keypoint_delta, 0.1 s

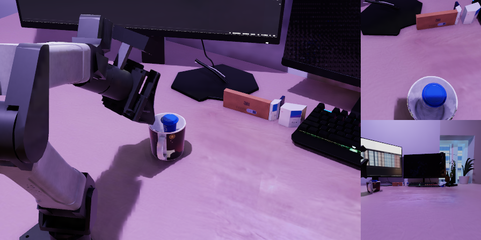R -78 498 785, 54 60 59, 73 0 -68, 48. Camera 611, 0 54 84, 100 0 0

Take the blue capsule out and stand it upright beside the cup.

R499492506527495493519494473
